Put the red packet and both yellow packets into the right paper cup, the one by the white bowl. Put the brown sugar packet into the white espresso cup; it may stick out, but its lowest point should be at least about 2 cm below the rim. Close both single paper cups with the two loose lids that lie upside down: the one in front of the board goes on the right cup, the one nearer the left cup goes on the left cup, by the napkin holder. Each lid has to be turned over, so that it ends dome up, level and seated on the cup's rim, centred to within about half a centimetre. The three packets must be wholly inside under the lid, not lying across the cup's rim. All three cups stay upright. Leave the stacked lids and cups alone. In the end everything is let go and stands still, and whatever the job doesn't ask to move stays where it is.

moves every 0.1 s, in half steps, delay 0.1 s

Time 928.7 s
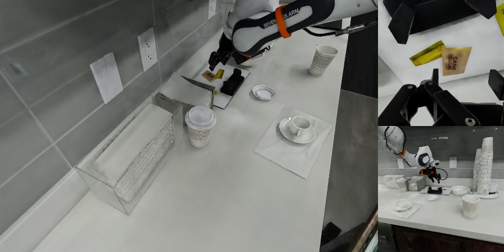C548 R531627445477593530422501438066e617527342

R497504505
R495500505
R495500505
R495500505
R495500505
R495500505
R495500505
R495500505
R495502505
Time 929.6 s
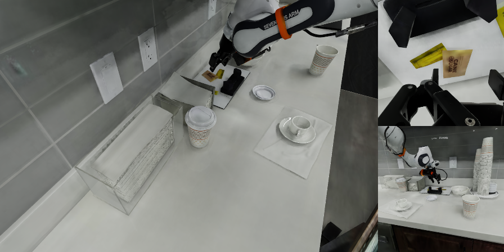C548 R531628445478593530421501438066e617527342

R497502503
R497504503
R499504502
hold
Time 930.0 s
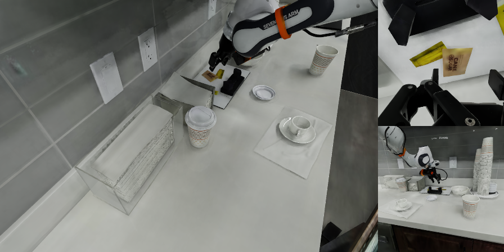C548 R531628445477593530421501438066e616527342

hold
hold
hold
hold
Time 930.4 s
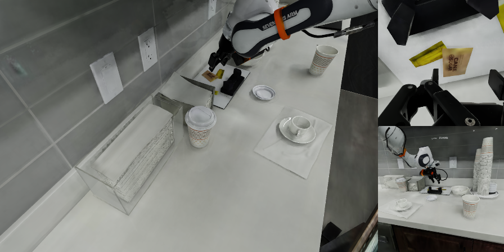C548 R530628446477593530421501438066e616528342

R504500501500512500500
R506500507500526500500
R509500510500538500493
R507500511500544500493
R505500511500546500491
